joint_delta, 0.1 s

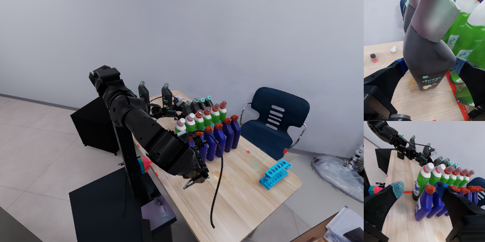R joints -27 96 -29 95 22 11 72, 189 -178 276, 33 94 -11, 90 -28 33, 57. L joints -17 -28 44 80 -38 21 3, 409 92 155, 92 -21 -32, -22 -98 0, 77. Camera -120 -639 784, 44 66 -60, 83 -55 0

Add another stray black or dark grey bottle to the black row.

R500500500500500500500501 L501497499499496497508517
